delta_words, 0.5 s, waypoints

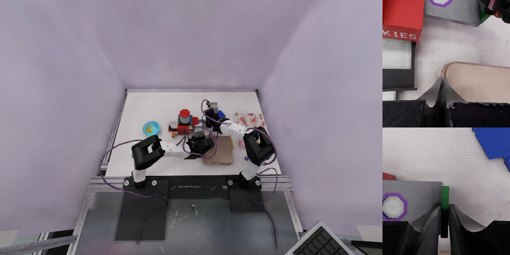R 138 858 555, 3 67 75, 100 -3 -2, 8. L 78 872 435, 13 45 88, 96 -29 1, 0. Camera 945, 1 86 51, 100 -1 0

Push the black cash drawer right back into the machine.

R left 6 up 1 away 5 tipaway 1 cw 1 tipleft 1 close 8 L left 11 up 27 near 6 tipnear 2 cw 1 tipleft 3
